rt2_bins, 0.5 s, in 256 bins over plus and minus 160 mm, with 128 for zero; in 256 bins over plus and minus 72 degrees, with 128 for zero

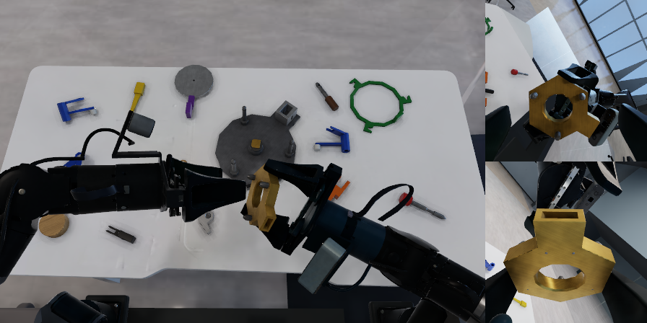R 168 -15 371, 40 91 13, 51 -34 79, 74. L 165 37 410, 17 -94 -28, -47 -33 82, 100. Camera 2 1 852, 40 2 -92, 2 -100 -1

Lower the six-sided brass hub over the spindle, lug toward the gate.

0 128 129 127 127 127 129 170 128 128 128 128 128 128 0
